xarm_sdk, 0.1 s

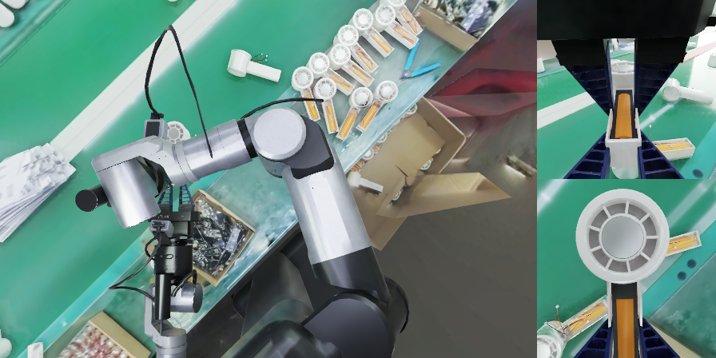R 426 -137 158, 20 -20 -96, -69 -72 0, 23. L 399 -110 154, 72 -70 -3, -70 -72 0, 23. Camera 213 -247 980, 4 -3 -100, -70 -72 0
right.set_servo_cartesian([426.3, -136.8, 158.2, 180.0, -16.5, -43.9])
right.set_gripper_position(188)
left.set_servo_cartesian([399.2, -110.5, 154.3, 177.1, -88.3, -41.2])
left.set_gripper_position(190)

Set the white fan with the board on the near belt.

right.set_servo_cartesian([429.0, -137.9, 158.6, 180.0, -17.0, -44.3])
right.set_gripper_position(0)
left.set_servo_cartesian([398.5, -110.0, 153.7, 177.1, -88.3, -41.2])
left.set_gripper_position(392)
